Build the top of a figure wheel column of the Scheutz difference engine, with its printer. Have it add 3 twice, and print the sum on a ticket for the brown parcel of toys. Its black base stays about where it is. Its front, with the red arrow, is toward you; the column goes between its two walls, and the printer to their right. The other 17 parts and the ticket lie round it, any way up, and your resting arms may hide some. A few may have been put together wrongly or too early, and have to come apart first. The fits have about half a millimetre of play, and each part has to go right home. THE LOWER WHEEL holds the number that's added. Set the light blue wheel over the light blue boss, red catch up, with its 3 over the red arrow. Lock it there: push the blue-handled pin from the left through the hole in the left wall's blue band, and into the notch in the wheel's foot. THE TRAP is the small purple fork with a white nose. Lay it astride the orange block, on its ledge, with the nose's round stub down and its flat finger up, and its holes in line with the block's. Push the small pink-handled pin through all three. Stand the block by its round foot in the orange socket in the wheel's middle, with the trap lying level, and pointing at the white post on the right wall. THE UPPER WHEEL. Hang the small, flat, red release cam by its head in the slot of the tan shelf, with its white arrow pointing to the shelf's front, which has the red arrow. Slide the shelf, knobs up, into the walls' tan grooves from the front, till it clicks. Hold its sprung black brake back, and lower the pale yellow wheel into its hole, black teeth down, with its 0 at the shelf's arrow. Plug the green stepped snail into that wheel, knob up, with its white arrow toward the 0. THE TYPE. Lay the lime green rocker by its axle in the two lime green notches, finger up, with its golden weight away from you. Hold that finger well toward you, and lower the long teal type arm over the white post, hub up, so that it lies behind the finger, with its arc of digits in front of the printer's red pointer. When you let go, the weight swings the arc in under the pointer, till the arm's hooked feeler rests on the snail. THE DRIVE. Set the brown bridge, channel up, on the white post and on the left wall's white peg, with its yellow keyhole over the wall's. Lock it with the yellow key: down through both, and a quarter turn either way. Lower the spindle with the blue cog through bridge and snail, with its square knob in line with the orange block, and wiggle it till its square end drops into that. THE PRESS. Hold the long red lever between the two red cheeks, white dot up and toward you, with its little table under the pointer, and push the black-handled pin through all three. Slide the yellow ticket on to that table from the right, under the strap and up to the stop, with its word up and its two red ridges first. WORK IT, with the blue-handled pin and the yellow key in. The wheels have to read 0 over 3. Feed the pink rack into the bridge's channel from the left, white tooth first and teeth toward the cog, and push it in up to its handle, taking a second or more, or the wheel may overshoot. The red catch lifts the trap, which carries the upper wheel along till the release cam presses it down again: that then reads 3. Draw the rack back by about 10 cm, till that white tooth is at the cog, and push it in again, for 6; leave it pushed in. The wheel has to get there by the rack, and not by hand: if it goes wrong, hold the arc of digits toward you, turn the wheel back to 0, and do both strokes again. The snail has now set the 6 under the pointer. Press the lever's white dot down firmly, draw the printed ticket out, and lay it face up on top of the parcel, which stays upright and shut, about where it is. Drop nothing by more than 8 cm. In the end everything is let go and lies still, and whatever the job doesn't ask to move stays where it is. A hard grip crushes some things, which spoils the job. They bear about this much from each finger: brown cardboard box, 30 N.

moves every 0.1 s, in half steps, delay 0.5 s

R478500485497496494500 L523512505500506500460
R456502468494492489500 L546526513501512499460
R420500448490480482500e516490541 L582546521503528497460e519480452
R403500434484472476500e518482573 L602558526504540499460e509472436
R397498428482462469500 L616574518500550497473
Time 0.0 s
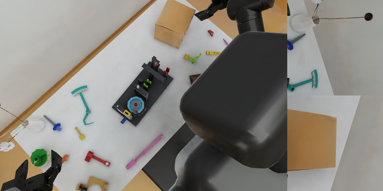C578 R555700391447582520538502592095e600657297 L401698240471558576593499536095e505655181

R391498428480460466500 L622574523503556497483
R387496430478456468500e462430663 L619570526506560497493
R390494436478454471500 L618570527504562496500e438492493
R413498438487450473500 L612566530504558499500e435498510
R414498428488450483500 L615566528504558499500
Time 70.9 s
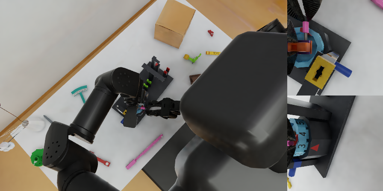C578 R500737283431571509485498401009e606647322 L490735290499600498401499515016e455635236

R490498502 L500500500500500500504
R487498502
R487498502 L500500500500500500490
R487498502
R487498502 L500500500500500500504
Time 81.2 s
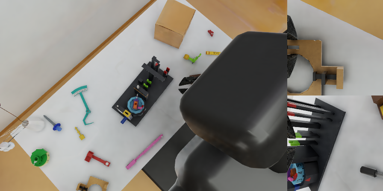C578 R539724306431572509485498401017e633615337 L439754175502600499532501595025e496646164

L625458590488512461490e462500511
L635452599489512459490e461498509
L642448603489514459490e456492502
L649450599491516463490e466490498
L649456591492518470490e480496500
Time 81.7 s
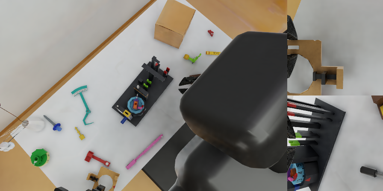C578 R539724306431572509485498401017e633615337 L456747191516599495536498593025e495646164

L625468581500518489490
L602470579506514503490
L605468584509512511490e527502492
L605466581509514517490e523500494
L601464589513514521490
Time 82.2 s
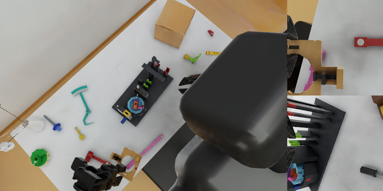C578 R539724306431572509485498401017e633615337 L486736215540591488543493590025e490645164

L597466596515512525490
L550476609515512525490e429520556
L502486616513514527490
L433504605512512531490
L408512587510510527490
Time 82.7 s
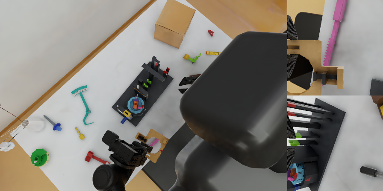C578 R539724306431572509485498401017e633615337 L509729236526596489554495584025e491647167

L414518564505504518490
L439516549503502508490e463498545
L465508528e471496525
L482502507
hold
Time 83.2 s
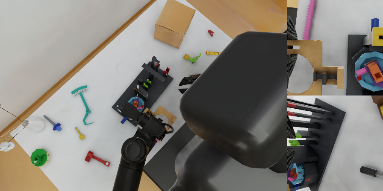C578 R539724306431572509485498401017e633615337 L506727261503600498561500579025e479651181

hold
L496504501
L493508504
L490508507499502499490
L494504506e476492516
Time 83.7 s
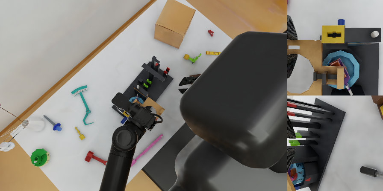C578 R539724306431572509485498401017e633615337 L498729267499600500562501579025e473651189

L496500504e479492510
L494500500
hold
hold
hold
L496498504
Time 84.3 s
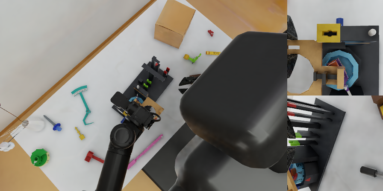C578 R539724306431572509485498401017e633615337 L497730268500600499562501578025e471650190

L494498506
L493500507
L493500504
L494500506e478490512
L492500506e472488515
L486500506
L486500509
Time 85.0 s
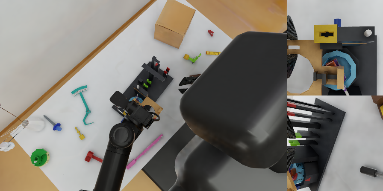C578 R539724306431572509485498401017e633615337 L496730269500600499563501578025e469649191

L486500509
L486498512e479490513
L482498513e475488517
L482500510
L482500513
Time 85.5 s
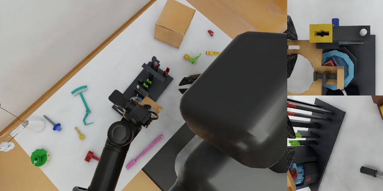C578 R539724306431572509485498401017e633615337 L496730270501600498563501578025e466648193

L483498514
L487498510e480490515
L489498509e478488515
L489500509
L490500507
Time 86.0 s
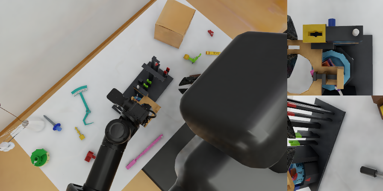C578 R539724306431572509485498401017e633615337 L493730271500600499563501578025e463646195

L489498509
L490498507e487492510
L490500507e489492509
L490498507
L493498504
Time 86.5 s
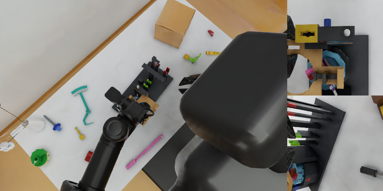C578 R539724306431572509485498401017e633615337 L492730272501600498563501578025e460645197

L493498504
L496498504
L496498504
L496498504
R512486511490512502500 L497500503
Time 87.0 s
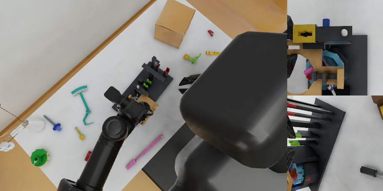C578 R539724306431572509485498401017e633614337 L492730273500600498563501578025e458644198

R522472521483524503500 L500500500
R549480544473536502500 L500500500500500500514
R566492561465546502500 L500500500500500500512e486490509
R576502571465552499500 L501484499500500500509e480486509
R575502564463554498500 L510472490
R569500555462556496500 L511458491
R566500553463556495500 L511450491
R558496550466556495500 L508470494
R556496551467558494500 L508494494e480482512
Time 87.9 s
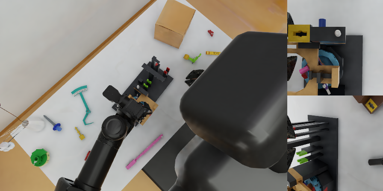C578 R549719318432572514452471417017e637606338 L490728274499600500562501579034e457642199

R549494550467558494500 L508506489e478480515
R548492551470558491500 L505504489
R542488554473560491500 L510506490
R538488556474560492500 L511506488
R536488557479560491500 L508504491e485486513
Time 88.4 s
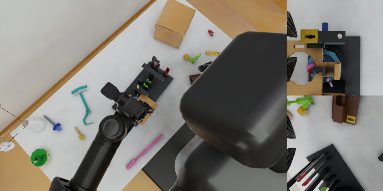C578 R566720331446581521418453469017e639596339 L491720274499600500562500579035e454640199

R536488560481560490500 L506502494e481482517
R535488562483562492500
R537488566486564492500
R535488567489564492500
R539488569491564492500 Le482482516
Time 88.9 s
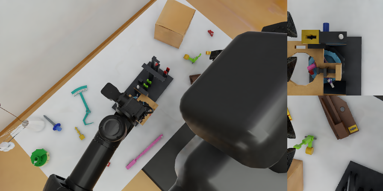C578 R581720342469592522413463533017e638585341 L492720273500600499562501578035e451637200

R540488571493566493500 Le479480519
R541490573496566493500 L494500500
R541492576499566496500e493498507
R538496573497568497500e492502509
R540508574496568499500 Le485482516
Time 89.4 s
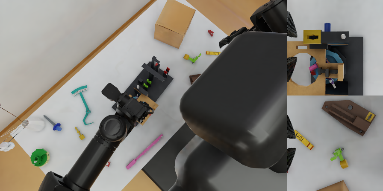C578 R594719353491598517447481582017e638580341 L492720273500600499562501578035e449635202

R533516579499568501500 Le482480519
R509530586503568506500 L496498501
R490542585502568507500
R462556571500568511500
R439562566502568516500
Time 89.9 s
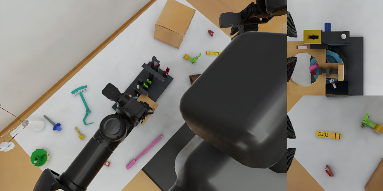C578 R606719368506599510507490599017e636583343 L492720273500600499562501578035e447633203

R429574559502564518500 Le486482517
R428580558502560518500 Le485480519
R447574538500540514500 L496498501
R466566523500520508500
R486536512500508503500
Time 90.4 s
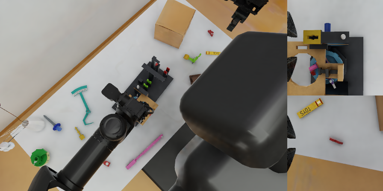C578 R603731386503600506565493575017e630598346 L491720273500600499563501578035e445631205

R490510504
R497498506
R499498504
R499498504
hold
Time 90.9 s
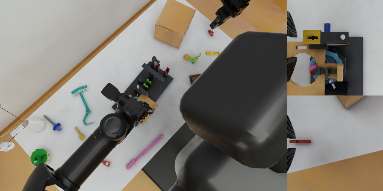C578 R593748394496600506585501552017e619616347 L491720273499600499563501578035e444629207

hold
hold
hold
R500510500
R499518501
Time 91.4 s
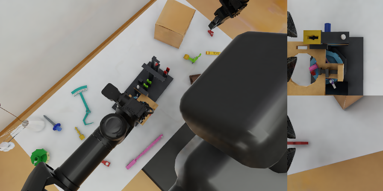C578 R593747395496600506586501552017e617617347 L491720273500600499562501578035e443629207

R496520501
R494518503
R496510501
R496510501
R497512503
R496514501
R496512501
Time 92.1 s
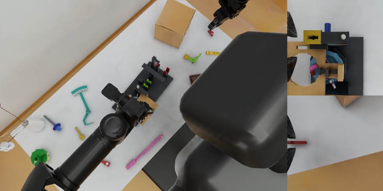C578 R593751395496600506586500552017e615619347 L491720273500600499562501578035e443629207

R497510503
R499510501
R499510501
R499508501
R497508503
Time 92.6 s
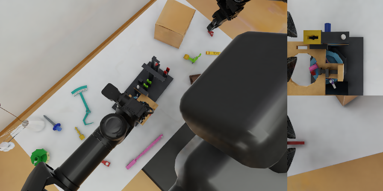C578 R592754395496600506586500552017e612622346 L491720273500600499562501578035e443629207

R497506503
R496506501
R497508503
R499508501
R497508500
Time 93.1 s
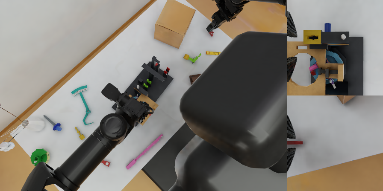C578 R592756395496600506586500552017e610624346 L491720273500600499562501578035e443629207

R499510501
R497510503
R496504501500498500482
R496500501500498500482
R499500501501500501489
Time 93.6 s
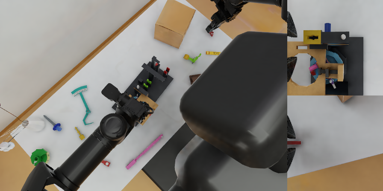C578 R592758395496600506586500552017e608625346 L491720273500600499562501578035e443629207

R500500500500500500495
R503500500500500500495
R500500500500500500495
hold
hold
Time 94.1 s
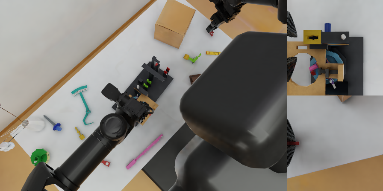C578 R591759396495600506585501552005e606626345 L491720273500600499562501578035e443629207

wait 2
R500472500 L507496479508490497488
R500444500 L512492459518480495488
R510408501493502499495 L520490433527466492491
R511386494486502497495 L527488426535456489500
R481392471486504497495 L531490416537452488500
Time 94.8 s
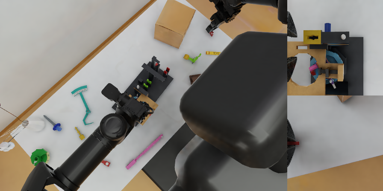C578 R592759396496600506585500552005e609624346 L491720273500600499562501578035e444628203

R455412437483506497495 L531490416539452488500
R439446405476506499495 L531494416538452487500
R437468398474506498495 L532498415536450485500
R430480391473508496495e490530490 L530496420538450487500
R424484388472510498495e487540488 L528500419537450488500
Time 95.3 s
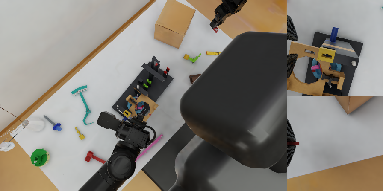C578 R590738391497600497587504549005e617615348 L493716264500595531533471590024e448624180

R424488383470512502495 L531500422537450488500
R429488384473512502495 L531494427539452488500
R431488387475514503495 L524490432541452489500e573504451
R463496429484506502495 L512492445530462492500e559498459
R466496428487506502495 L514492433532456492500e563498461
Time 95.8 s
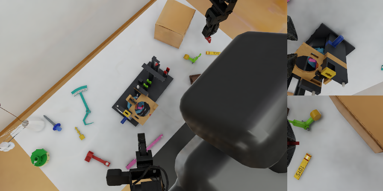C578 R573728364498597474591512540005e619613348 L497711249485574565488433573024e460621160

R440486406483516506495 L514490425538454492500
R434484381479516510495 L515494418538452489500
R438486382483516514495 L494514466520472494500
R434484384486516517495 L476528522504492499500
R437482381488516521495e529518467 L474514530
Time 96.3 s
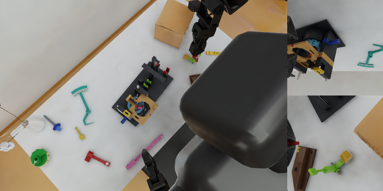C578 R554724339490589456594523524005e619619345 L502708233460549578458415532024e474625152

R434482381488516524495e529524461 L489504512
R435484377491516527495 Le507496493
R433484377493514530495 Le507494493
R434480375493512530495 L499502496
R434480375495512531495
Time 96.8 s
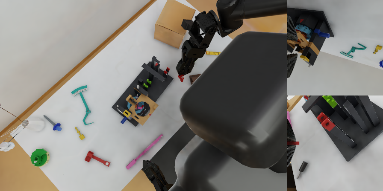C578 R537720313470581449592538507005e623622340 L500710230449540576451414513024e482626149

R433482374496510533495
R433482371495510531495
R427486374495508531495e488568403
R426490376495506531495e478568396
R423508390496508527495
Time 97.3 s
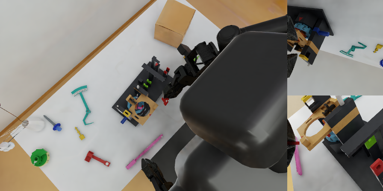C578 R518716286443567453578563494005e628630327 L500710230449540576451414513024e483626149

R422526400498506523495
R433528422497504517495
R444522443497502511495
R470512474
R489502492
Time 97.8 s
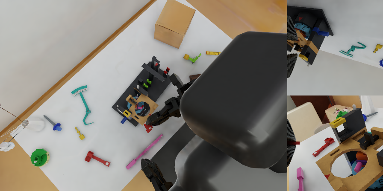C578 R499714257423547457556582489005e624645308 L500710230449540576451414513024e483626149

hold
hold
hold
L489508517
L479518533
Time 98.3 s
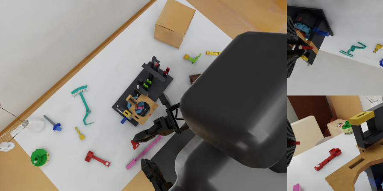C578 R489719245418539458549586487005e614653297 L500710230449540576451414513024e483627149

L481510529
L482508524
L484514526
L481512529
L483508523
L490506516
L493506513
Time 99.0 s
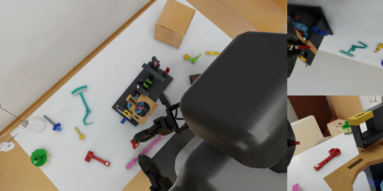C578 R488719245418539458548587487005e614653297 L497713234449541576451414514024e482628150

L495506511
L492504511
L492504511
L493506513
L493506513
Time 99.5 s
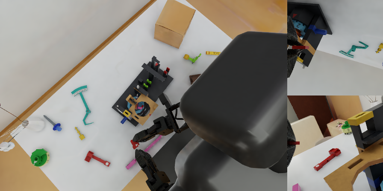C578 R488719245418539458548587487005e614653297 L494715239449540576451414513024e482630152

L495502509
L497500506499500499477
L500500503499500499477
L499498501500500500485e506496494
Le507498496
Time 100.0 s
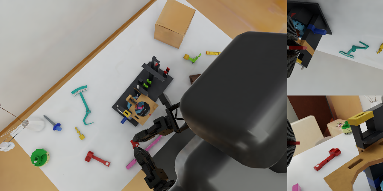C578 R488719245418539458548587487005e614653297 L492717242449540576451414513024e482631153

hold
hold
hold
hold
hold
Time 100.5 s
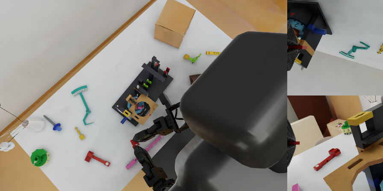C578 R488719245418539458548587487005e614653297 L492717242449541576451414514005e482631153

hold
R500500500500500500516
R500500500500500500516
R500500500500500500513
R500500500500500500505
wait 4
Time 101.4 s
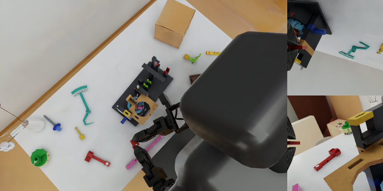C578 R488719245418539458548587487018e614653297 L491717242449541576451414514005e482631152

R519490510
R539480518
R559480529 L500498517489514503496
R566476533 L501496534475528506496
R557496539520496502487 L495488545468538508496
R547518543538492506487 L497486547462546508496
R540522545551488510491 L495484543461548509496
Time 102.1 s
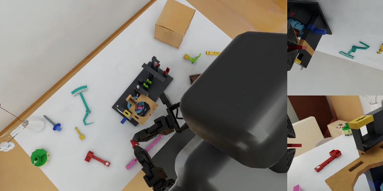C578 R493715247418539458548587487019e618650300 L492717243451543576452414517005e479630153

R542522540558486512500 L495486540462546511496
R539520535560486510500e530478498 L494488538462546511496
R540520530561486509500e528482491 L492488537461548509496e448472525
R535518533560486510500 L489486540462548511496e455476526
R535520530560486510500 L484484543463546512496
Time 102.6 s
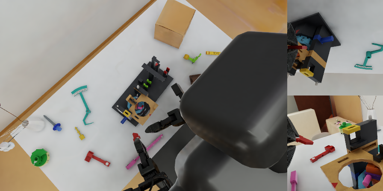C578 R504716257418544464543589513005e628644305 L493716251474564572469424557005e469627157

R536520529561486512500 L482484547463548512496
R539522526560486510500 L483482550463548512496
R540524530560486510500 L484480557466546512496
R539522532560486510500 L484480560466548512496
R539524535558486509500e510496484 L483486561466546512496
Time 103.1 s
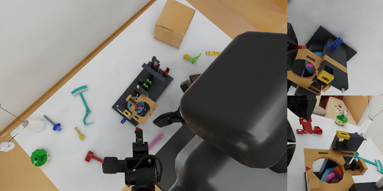C578 R511720267416551482528570566004e633639305 L494716257496588547508453588005e455623167

R540524536555486509500e508498483 L481488565469542512496
R536524538541492506500 L487508548479528507496
R532522533531494505500 L489526534490514504496
R517512519517498503500 L495522509494506503496
R504506507 L500506500
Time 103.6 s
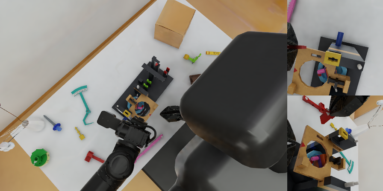C578 R520724276411546498510523597004e635638304 L493714266502599510550490586005e447628187

R497498503
hold
hold
hold
hold
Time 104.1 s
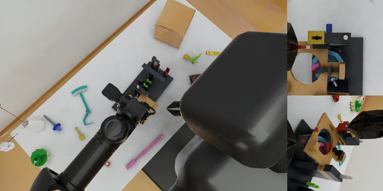C578 R526728281410543504504500600004e635638303 L492717273499600500562501579005e446632203

L501504499501500501496
L501510499503500503496
L507514496504498501496
L508514494504498501496
L507508493e493492507
L504504496e490488510
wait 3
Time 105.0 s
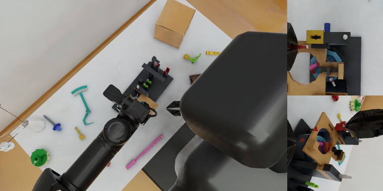C578 R526728282410543504505500600004e635638303 L492719273496600503562500579005e446632203

hold
L500504500
L500506500501500501496
L499508499
L501510499
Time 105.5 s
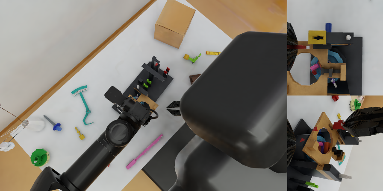C578 R526728282410543504505500600004e635638303 L493720272496600503562500579006e446631203

L500510500e493492516
L500510500e492490517
L497506503
L497504503
L497504503
L497506503
